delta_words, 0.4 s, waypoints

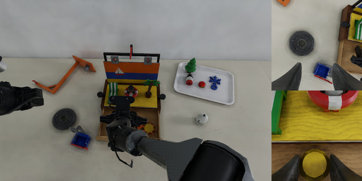R -41 598 309, 2 76 65, 100 2 -4, 39. L -285 392 239, 17 88 43, 97 -23 9, 42. Camera 628, 0 81 58, 100 0 0

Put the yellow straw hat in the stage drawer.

R right 2 down 5 near 4 tipright 1 close 5 L right 0 tipaway 0 open 1
